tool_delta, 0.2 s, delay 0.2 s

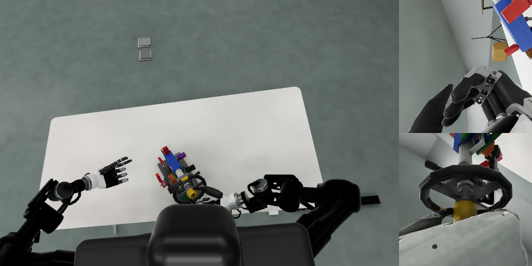R -44 980 209, -82 9 57, -41 59 -69, 30, tips -36 119 222, -30 166 204, -40 120 159, -60 125 150, -80 130 142. L -287 982 337, 72 -14 68, 3 98 18, 42, tips 36 115 225, 30 174 207, 41 123 159, 61 128 151, 82 135 145. Camera 1224, -1 91 41, 100 2 0

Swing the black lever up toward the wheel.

R500500500500500500523t500492502i502508499m500500500l500500500 L500500500500500500501t500500500i500499500
